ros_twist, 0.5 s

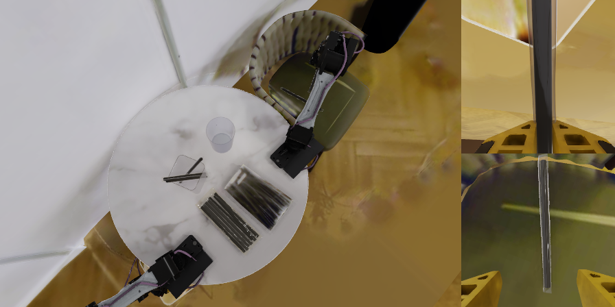R 191 -764 -103, 15 -37 -92, -93 -38 0, 57. L -44 469 -307, -47 -18 -87, 35 -94 0, 10. Camera -45 82 1112, 18 -17 -97, -70 -71 0

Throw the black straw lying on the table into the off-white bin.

right_twist: {linear: {x: -0.006, y: -0.006, z: -0.042}, angular: {x: -0.01, y: -0.01, z: 0.00}}
right_gripper: {position: 0.056}
left_twist: {linear: {x: -0.001, y: -0.002, z: 0.000}, angular: {x: -0.01, y: 0.00, z: -0.01}}
left_gripper: {position: 0.049}
